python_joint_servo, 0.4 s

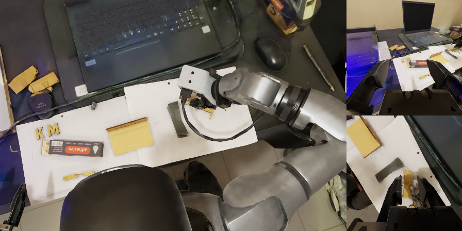R joints -44 -78 44 -25 63 49 18, 252 -145 49, 26 42 -87, 84 -55 -1, 31. L joints 18 20 75 -40 -22 46 -80, 161 277 148, 88 -38 -28, -38 -92 4, 80. Camera 72 -39 736, 21 -7 -97, -28 -96 0
right.servo_j([-0.776, -1.356, 0.776, -0.429, 1.101, 0.858, 0.321])
right.gripper.move(0.031)
left.servo_j([0.311, 0.342, 1.308, -0.701, -0.388, 0.810, -1.404])
left.gripper.move(0.080)

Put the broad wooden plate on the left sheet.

right.servo_j([-0.718, -1.298, 0.793, -0.395, 1.078, 0.830, 0.251])
right.gripper.move(0.032)
